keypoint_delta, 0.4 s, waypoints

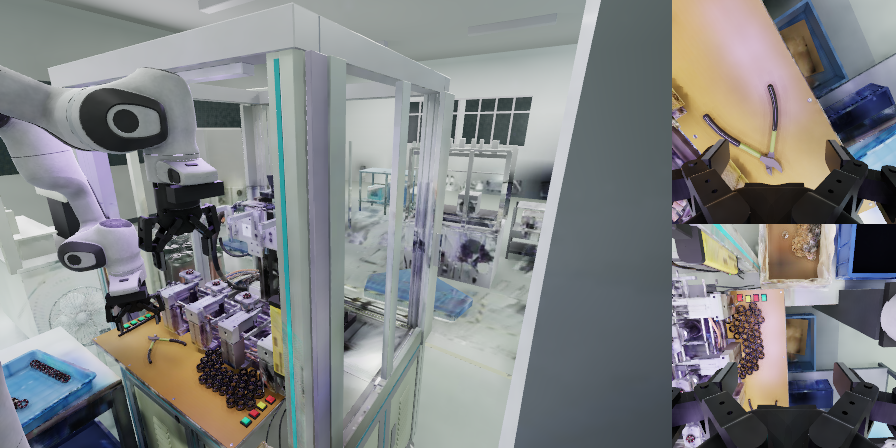R -293 245 573, -2 100 0, -58 -1 -81, 85. L -588 569 824, -2 100 6, -91 1 -42, 85. Camera 897, 0 29 96, 100 0 0

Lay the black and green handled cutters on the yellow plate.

L507592509496498499497501497
